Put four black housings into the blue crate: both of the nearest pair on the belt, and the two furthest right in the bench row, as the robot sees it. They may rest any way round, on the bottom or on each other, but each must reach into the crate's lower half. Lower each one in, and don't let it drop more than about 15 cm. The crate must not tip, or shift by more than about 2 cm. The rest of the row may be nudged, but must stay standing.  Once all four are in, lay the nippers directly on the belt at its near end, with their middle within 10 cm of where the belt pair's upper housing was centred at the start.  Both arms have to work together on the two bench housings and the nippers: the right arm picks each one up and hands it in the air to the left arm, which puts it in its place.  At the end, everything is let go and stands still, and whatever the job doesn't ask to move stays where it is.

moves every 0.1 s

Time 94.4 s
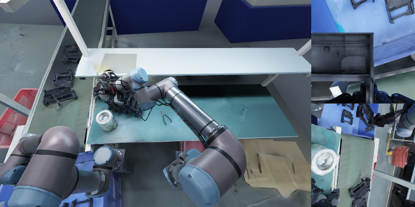C558 R421649354421561504440423477088 L324734278517594529403512519013

L425585476495492503490
L422601472495491503490
L441582477496493503490
L443593474496492503490
L447606470496492503490
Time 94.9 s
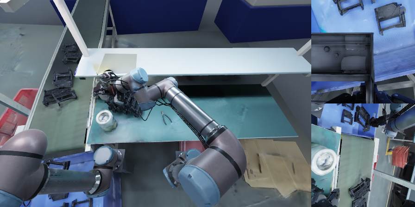C558 R421649354421561504440423477088 L304760271512596526401510510013

L449626465495490503490
L462603471496492503490
L469615468496491503490
L478625466495491503490
L485601473496493503490
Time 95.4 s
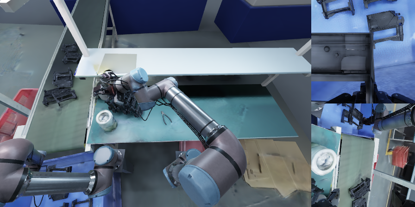C558 R421649354421561504440423477088 L292791263508597523400508501014

L493614470496492503490
L502622469496492503490
L505598475497493502490
L513607474496493502490
L522610474496492502490
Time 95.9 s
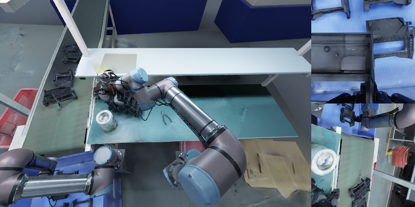C558 R421649354421561504440423477088 L292827253503598519400505492014

L531616474496492503490
L538616475496492503490
L542607478496492503490
L542592481496493502490
L538574486497494502490
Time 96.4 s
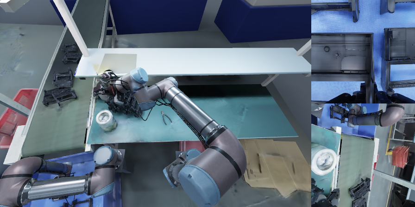C558 R421649354421561504440423477088 L303860246499599515401501484014

L529553490498496501490
L519534494499497501490
L511519496
L505510498
L502505499
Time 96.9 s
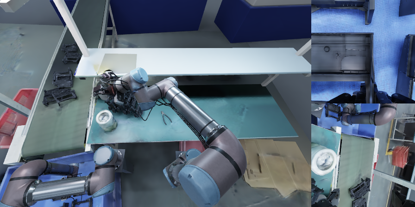C558 R421649354421561504440423477088 L308870244498599514402500481014

L500502499
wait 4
R503504504501500499500
R511515514503501497500
R526533528506502494500
R545555545510504490500
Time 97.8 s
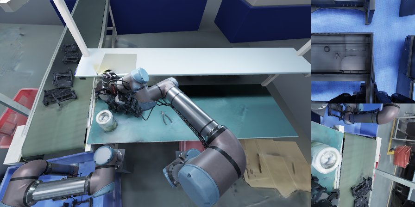C558 R423652357422563505438425476088 L308871244497599514402500481014

R566576558513505485500
R587595567516505480500
R574578553513504483500
R589589552514503480500
R605599548513502476500
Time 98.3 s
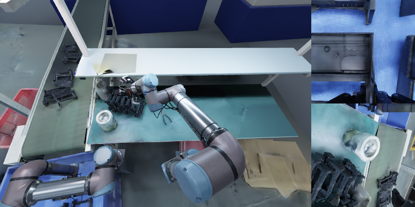C558 R445677374435574518425441470088 L309871244498599514402500481014

R587581536510501481500
R605593531510500477500
R579568520507500483500
R597580514506499478500
R612590505505498475500
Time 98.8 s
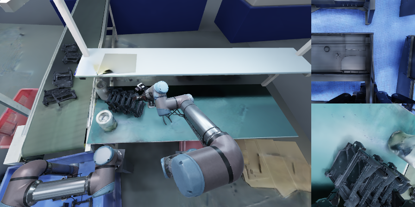C558 R474702383452584526414462465088 L309871244498599514402500481014

R593574502503498479500
R604581492502496476500
R607582481500495476500
R585564482499495481500
R587565473497494480500
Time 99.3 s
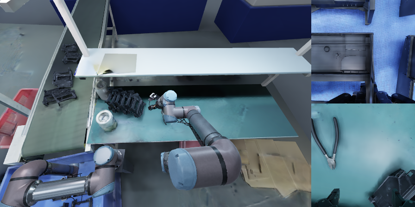C558 R504727380473593526409484461088 L308871244498599514402500481014

R583562467496494481500
R579559462495494482500
R570552462495494484500
R553539469495495488500
R535525478497497492500
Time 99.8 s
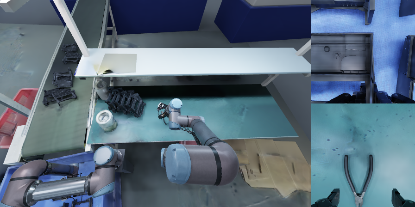C558 R526743370488597520410498456088 L308871244498599514402500481014

R520514487498498495500
R510507493499499497500
R505503497
R503501499
hold
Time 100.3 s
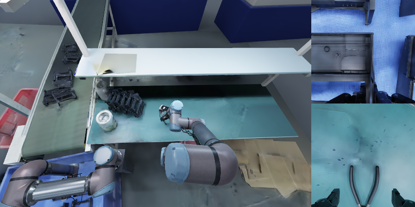C558 R529746368491598519411500455088 L308871244497599514402500481014

hold
hold
hold
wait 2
R499503500 L500500500500500500536
R500507501 L500499500500500500537
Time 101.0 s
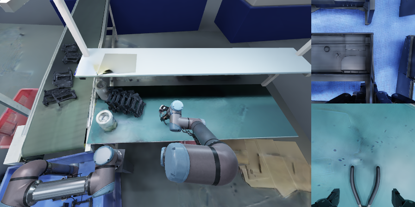C558 R530746368491598519411500455088 L308871244497599514402500481014

R500512501 L500499500500500500536
R500516501 L500498500500500500537
R500518502 L500496500500500500531
R500520502 L500495500500500500517
R499520503 L500489500
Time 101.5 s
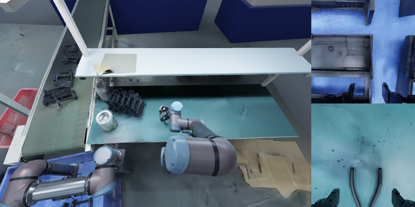C558 R530750368491598519411500455088 L308870244497599514402500481050

R499521503 L500485500
R499519503 L500480500
R498518502 L500478500
R498514501 L500476500
R499510501 L501476501
